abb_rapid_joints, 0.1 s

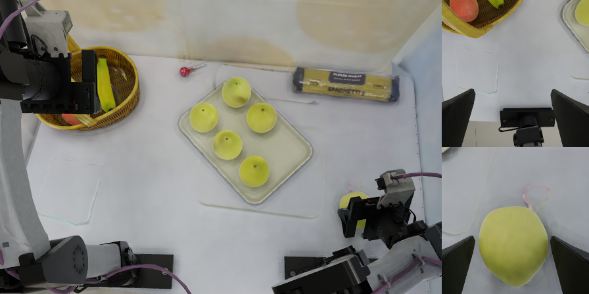R joints -68 56 21 -50 -50 -72, 143 -295 48, 73 24 -64, 18 -97 -16, 86. L joints 11 87 110 -87 6 11, 278 272 312, 45 -2 -89, -3 -100 1, 87. Camera -2 -22 885, 33 5 -94, 2 -100 -5
T_ROB_R: MoveAbsJ [-67.6,56.4,20.9,-49.9,-49.8,-72.4], vmax, fine, tool0;
T_ROB_R: g_MoveTo 86.1;
T_ROB_L: MoveAbsJ [11.1,86.6,109.6,-87.0,6.1,11.2], vmax, fine, tool0;
T_ROB_L: g_MoveTo 86.6;

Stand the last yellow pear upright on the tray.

T_ROB_R: MoveAbsJ [-66.2,57.7,19.8,-47.0,-50.1,-70.8], vmax, fine, tool0;
T_ROB_R: g_MoveTo 86.9;
